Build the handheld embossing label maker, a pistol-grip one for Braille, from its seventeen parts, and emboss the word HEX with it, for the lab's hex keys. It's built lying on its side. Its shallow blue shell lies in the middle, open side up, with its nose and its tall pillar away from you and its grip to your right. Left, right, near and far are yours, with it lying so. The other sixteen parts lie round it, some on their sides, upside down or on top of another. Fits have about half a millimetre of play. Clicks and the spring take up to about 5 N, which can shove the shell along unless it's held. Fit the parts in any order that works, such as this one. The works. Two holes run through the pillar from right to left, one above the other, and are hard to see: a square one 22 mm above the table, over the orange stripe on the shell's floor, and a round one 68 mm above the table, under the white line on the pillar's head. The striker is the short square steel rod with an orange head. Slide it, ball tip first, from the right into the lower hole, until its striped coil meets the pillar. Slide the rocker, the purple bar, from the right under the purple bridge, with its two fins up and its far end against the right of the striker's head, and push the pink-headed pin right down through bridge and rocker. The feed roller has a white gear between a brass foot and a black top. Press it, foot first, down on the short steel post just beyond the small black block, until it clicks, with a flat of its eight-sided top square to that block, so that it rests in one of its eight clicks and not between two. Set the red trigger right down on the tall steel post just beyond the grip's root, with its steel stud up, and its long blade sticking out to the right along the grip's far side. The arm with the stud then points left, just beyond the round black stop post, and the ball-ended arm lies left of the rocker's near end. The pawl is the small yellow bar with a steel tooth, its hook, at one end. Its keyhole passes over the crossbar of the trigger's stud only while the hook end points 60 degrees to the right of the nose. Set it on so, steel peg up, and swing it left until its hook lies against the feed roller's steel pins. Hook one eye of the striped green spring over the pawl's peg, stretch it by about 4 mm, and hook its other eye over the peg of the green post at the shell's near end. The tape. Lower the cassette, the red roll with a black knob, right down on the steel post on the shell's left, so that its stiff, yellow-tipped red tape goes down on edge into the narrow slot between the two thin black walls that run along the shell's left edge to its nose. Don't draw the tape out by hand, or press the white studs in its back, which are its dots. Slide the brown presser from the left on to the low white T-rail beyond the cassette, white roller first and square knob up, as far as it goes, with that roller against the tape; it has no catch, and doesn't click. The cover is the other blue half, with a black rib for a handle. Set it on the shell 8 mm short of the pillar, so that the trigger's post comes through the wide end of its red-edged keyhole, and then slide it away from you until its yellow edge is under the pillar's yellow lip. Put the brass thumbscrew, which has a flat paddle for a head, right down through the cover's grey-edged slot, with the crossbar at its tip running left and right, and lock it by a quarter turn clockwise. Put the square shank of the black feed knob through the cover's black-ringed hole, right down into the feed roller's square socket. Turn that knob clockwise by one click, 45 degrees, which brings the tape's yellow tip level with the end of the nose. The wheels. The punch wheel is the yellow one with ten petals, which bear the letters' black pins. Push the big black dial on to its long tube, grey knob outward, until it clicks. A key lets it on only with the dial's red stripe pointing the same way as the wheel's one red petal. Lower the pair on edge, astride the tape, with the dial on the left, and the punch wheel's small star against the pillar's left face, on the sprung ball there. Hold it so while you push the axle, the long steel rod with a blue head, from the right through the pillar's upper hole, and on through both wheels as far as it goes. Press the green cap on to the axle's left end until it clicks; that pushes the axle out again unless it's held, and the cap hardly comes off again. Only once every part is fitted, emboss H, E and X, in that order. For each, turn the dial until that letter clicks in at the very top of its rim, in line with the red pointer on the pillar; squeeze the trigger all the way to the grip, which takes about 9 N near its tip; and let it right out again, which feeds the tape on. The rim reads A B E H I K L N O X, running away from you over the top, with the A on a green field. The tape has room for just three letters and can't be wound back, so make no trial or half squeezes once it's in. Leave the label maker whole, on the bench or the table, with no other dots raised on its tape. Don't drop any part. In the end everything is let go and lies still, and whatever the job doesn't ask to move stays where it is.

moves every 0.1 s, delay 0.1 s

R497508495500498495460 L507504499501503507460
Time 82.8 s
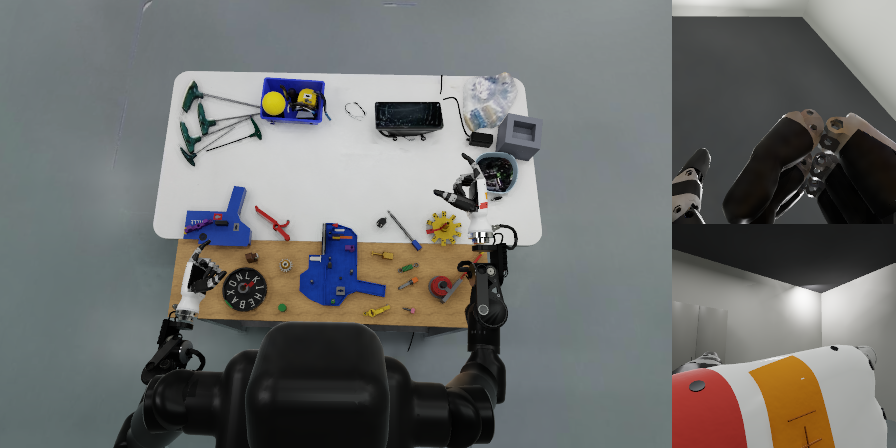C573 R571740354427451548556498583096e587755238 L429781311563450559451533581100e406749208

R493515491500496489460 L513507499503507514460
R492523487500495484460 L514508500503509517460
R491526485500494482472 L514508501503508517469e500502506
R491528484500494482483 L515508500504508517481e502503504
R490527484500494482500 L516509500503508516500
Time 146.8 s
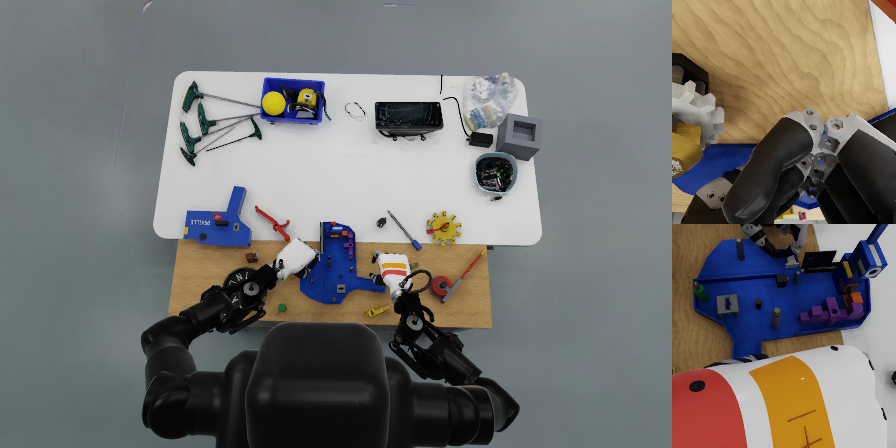C573 R533809308437576517515490598026e590754222 L488826315551585488551481584000e412750257

R520503483497502500500 L497506495
R520503483498503500500 L496506495
R524501479498503500500 L496506495
R530503474496503500500 L497506495
R520501484e503490479 L497506495
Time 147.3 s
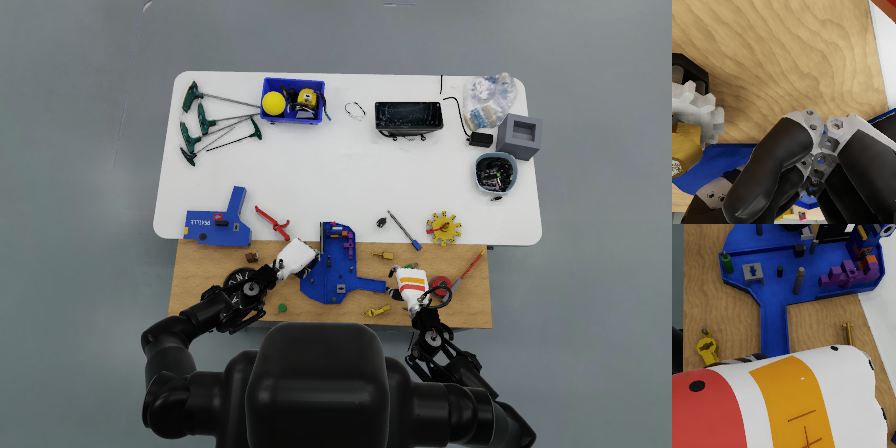C573 R543809299437576517519494598026e595749212 L488826315551585488551481584000e412750257

R520501484498502499500e501490478 L496506495
R523501478498504500500 L496506495
R529502474497504500500 L497506495
R519502483498502500500 L497506495
R517502486498501499500 L496506495
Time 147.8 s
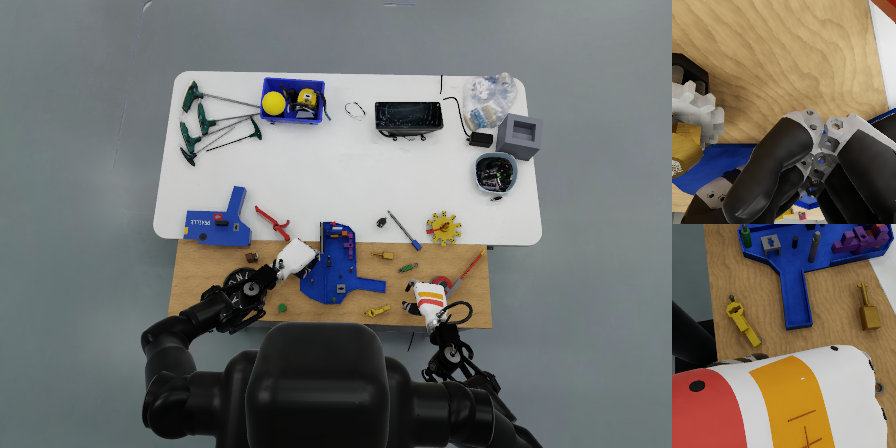C573 R554810290437576518524497597026e598741202 L488826315551585488551481584000e412750257

R518501485498502500500 L496506495
R519501484498502499500e502486485 L497506495
R515501487e500490487 L497506495
R511504490499502500500 L496506495
R508506492 L496506495
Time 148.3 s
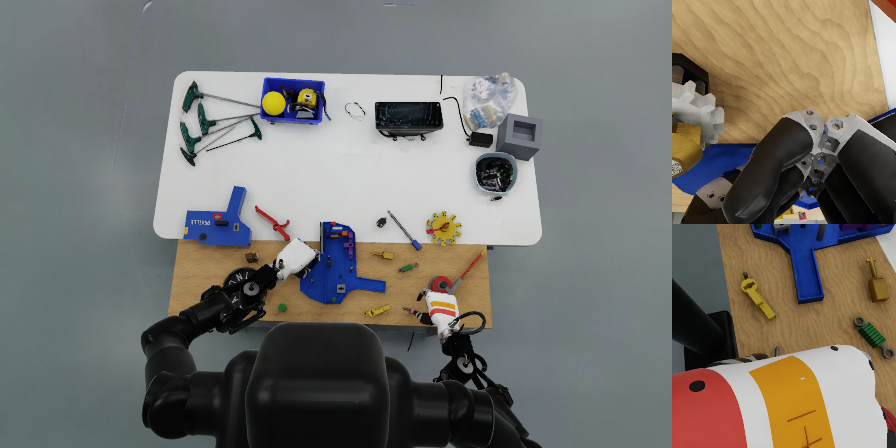C573 R561810284438576517526499597026e600736197 L488826315551585488551481584000e412750257

R507507493 L497506495
R505505495499501500500 L497506495
R503506497 L496506495
R501507499 L496506495
R498507500 L497506495
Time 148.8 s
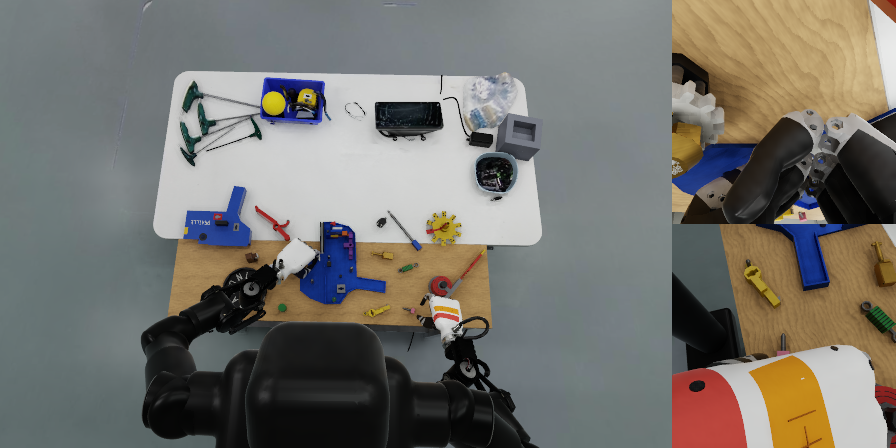C573 R564813281438577517528500596027e599735196 L488826315551585488551481584000e412750257

R498505501 L497506495
R499503501 L496506495
L496506495
L497506495
L497506495
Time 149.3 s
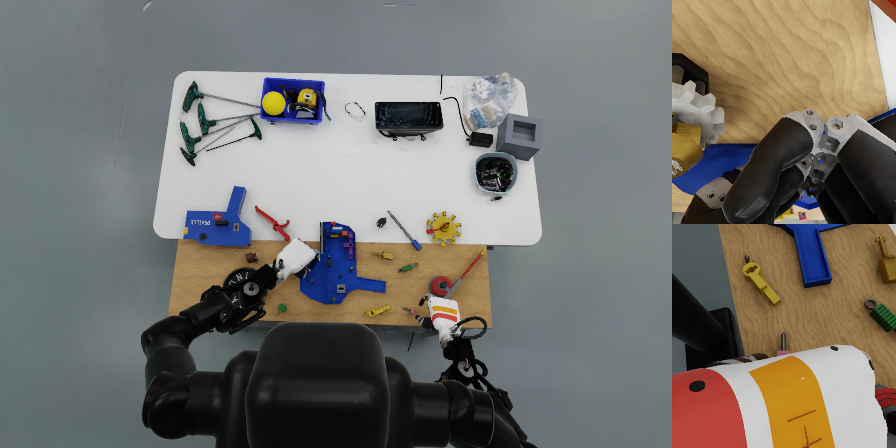C573 R563815281438577518528500596027e598737196 L488826315551585488551481584000e412750257

L496506495
L496506495
L497506495
L497506495
R498505500 L496506495
R497511501 L496506495
R496514501 L497506495
R496512501 L497506495
R497510501500499500500 L496506495
R498508501 L496506495
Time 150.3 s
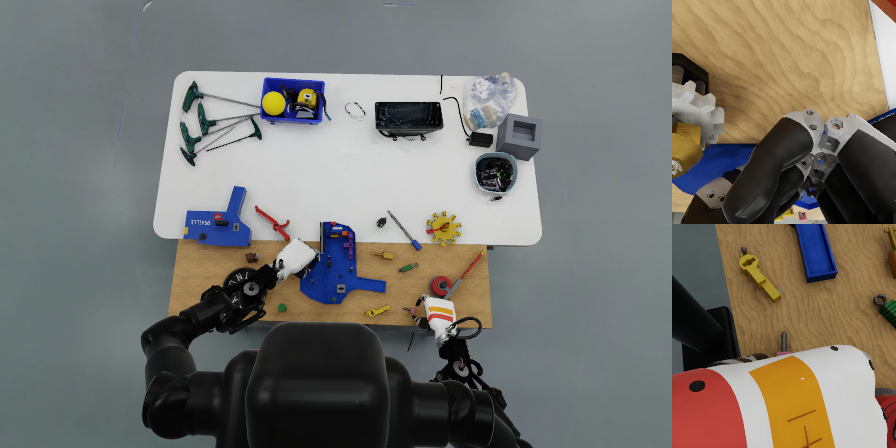C573 R562820282438577517527500596027e596740197 L488826315551585488551481584000e412750257

R498507501 L497506495
R498507500 L497506495
R499505500 L496506495
R499504500 L496506495
R498505501 L497506495
